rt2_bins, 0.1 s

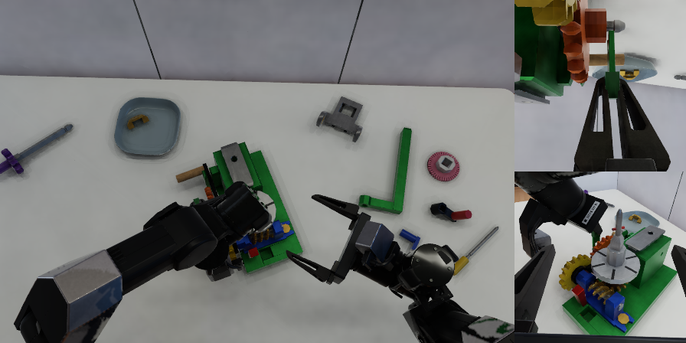R 266 -68 189, 43 90 0, 90 -43 0, 96. L 325 116 104, 58 21 -79, -38 92 -4, 10. Camera 71 4 894, 38 1 -93, 3 -100 0

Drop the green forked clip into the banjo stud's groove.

0 128 128 128 128 128 128 0 128 128 126 128 128 128 255
